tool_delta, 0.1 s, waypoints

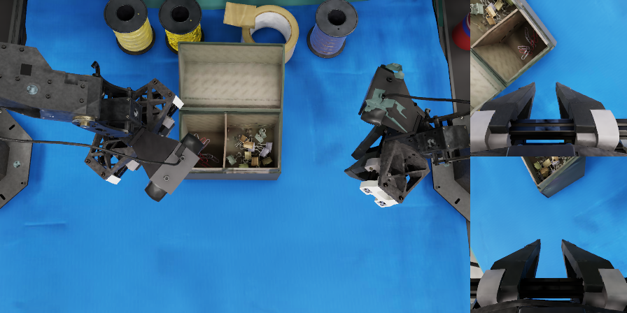R 196 619 134, -48 88 0, 45 25 86, 24. L -111 636 166, 20 98 0, -63 13 -77, 26. Camera 781, 2 97 23, 100 -2 0

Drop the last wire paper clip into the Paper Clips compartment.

R503498498500501500501 L489524485502503500501
